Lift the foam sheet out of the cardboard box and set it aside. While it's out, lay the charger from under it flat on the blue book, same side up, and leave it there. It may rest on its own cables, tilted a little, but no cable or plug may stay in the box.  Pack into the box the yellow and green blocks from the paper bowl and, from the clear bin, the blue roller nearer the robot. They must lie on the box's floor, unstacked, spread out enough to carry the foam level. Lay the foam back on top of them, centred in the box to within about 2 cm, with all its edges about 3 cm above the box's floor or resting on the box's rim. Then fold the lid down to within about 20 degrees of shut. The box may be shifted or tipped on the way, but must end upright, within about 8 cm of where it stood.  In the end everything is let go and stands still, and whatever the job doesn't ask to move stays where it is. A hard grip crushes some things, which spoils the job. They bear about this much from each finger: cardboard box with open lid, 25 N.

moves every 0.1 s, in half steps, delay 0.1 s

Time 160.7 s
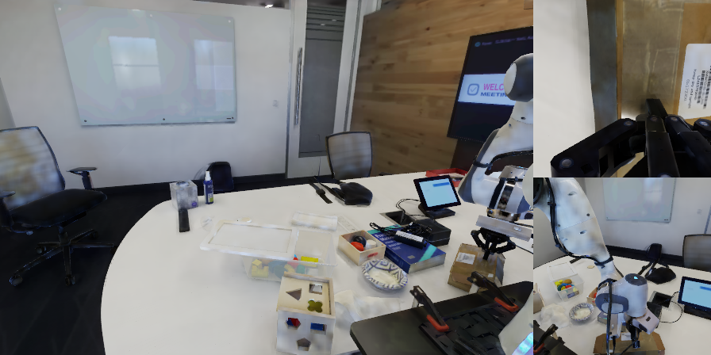C520 R708652453499600500428500569000e664495401

R511508497
R507504499
hold
hold
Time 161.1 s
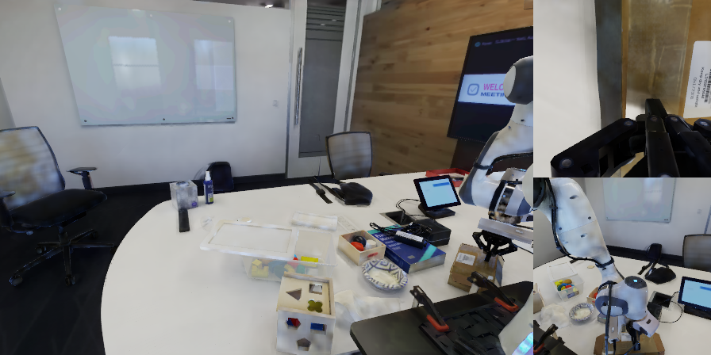C520 R709653452500600500428499569000e665496402

R500462500
R500424500
R499390496499500501540
R493364490496498501540
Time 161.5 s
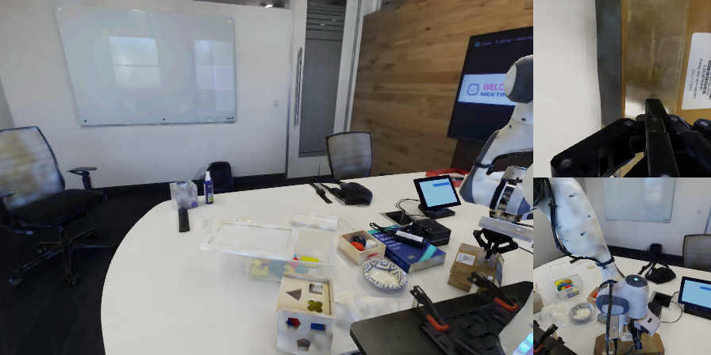C520 R711649455501600502428499569005e664493400

R483352480494498503540
R477350472494498503540
R471390466494500503540
R473430462492502503540
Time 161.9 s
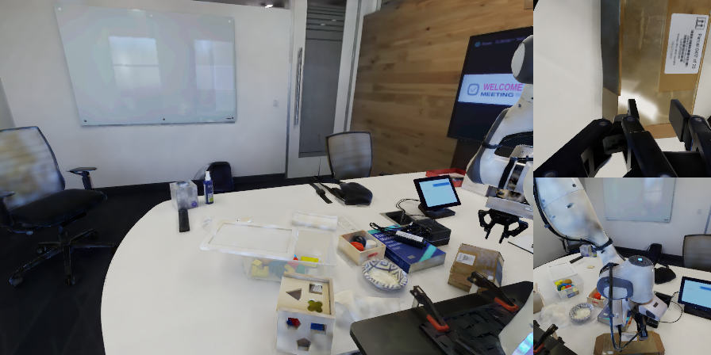C520 R713630457501600504426498567044e660483394

R473466462492504503540
R477486463490504502535
R478492468490504502525
R480490472492504500516
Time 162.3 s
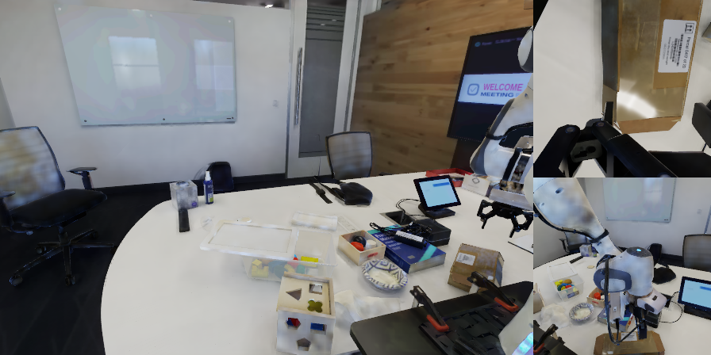C520 R711627455500600503426498567077e658479391

R484486479494504500506
R489486486
R494488492
R499494496
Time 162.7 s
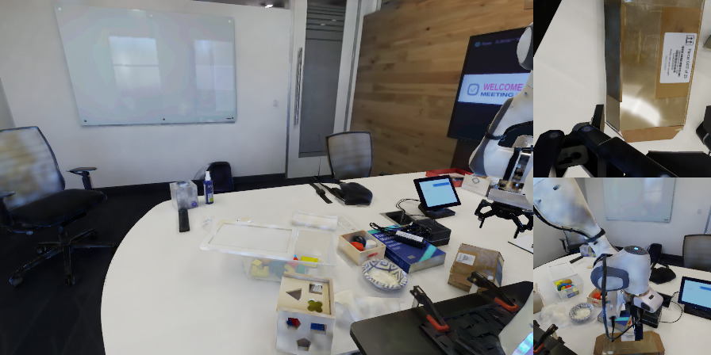C520 R709625452500600500427500569088e657477390

hold
hold
R503504503
R503504503
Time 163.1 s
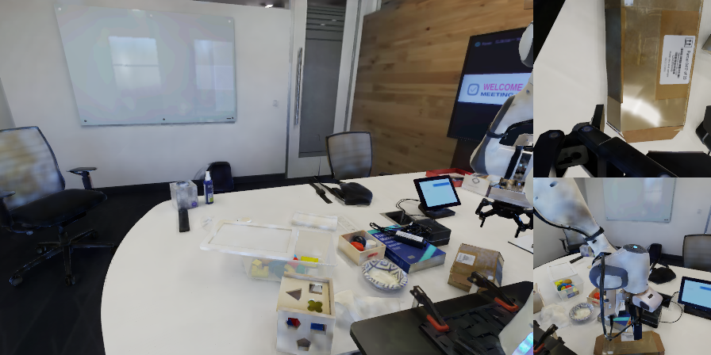C520 R709625452500600500428500569088e656477389

R503504503
R503504503
R503504503
R503504503
R503504503
R503504503
R503504503
R503504503
R501504504
R501504504
R503502506
R503502506
R503500506
R501500504
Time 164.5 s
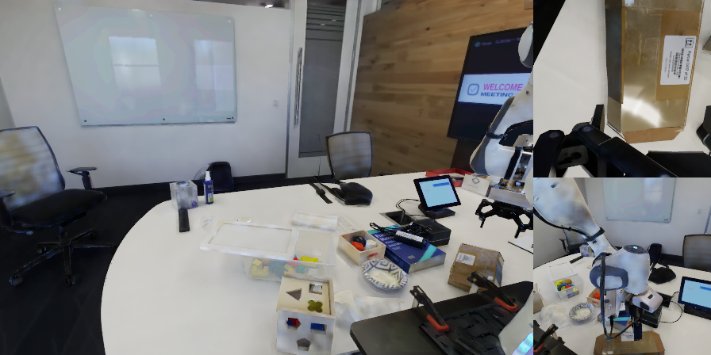C520 R709625452500600500428500569088e656477390

hold
hold
hold
hold
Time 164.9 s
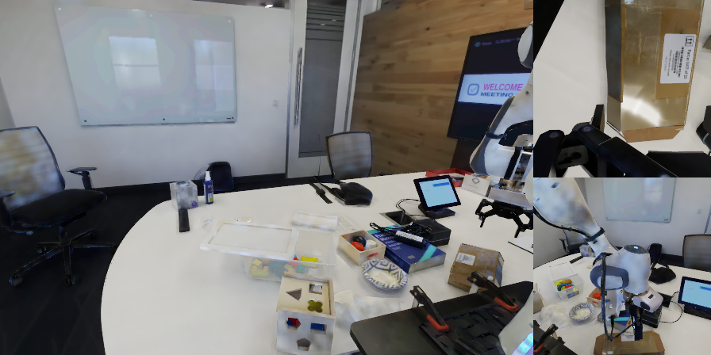C520 R709625452500600500427500569088e656477390

done
